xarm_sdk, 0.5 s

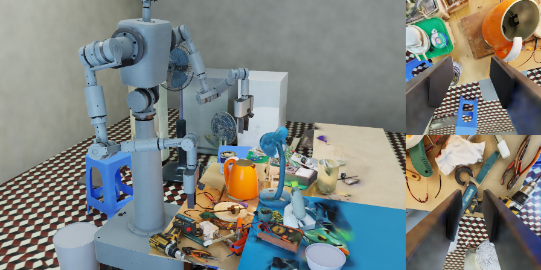R 365 -326 166, -1 -1 -100, 20 -98 1, 26. L 449 218 342, 0 1 -100, -21 -98 -1, 48. Camera 913 -1675 1017, -32 88 -34, 94 34 0
right.set_servo_cartesian([364.8, -326.0, 166.0, 179.6, 0.5, 11.5])
right.set_gripper_position(255)
left.set_servo_cartesian([448.8, 217.7, 342.2, -179.5, 0.2, -12.0])
left.set_gripper_position(468)

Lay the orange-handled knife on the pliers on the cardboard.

right.set_servo_cartesian([367.8, -302.6, 163.7, 180.2, 0.1, 17.1])
right.set_gripper_position(248)
left.set_servo_cartesian([447.3, 212.5, 341.4, -179.5, -0.1, -12.3])
left.set_gripper_position(462)
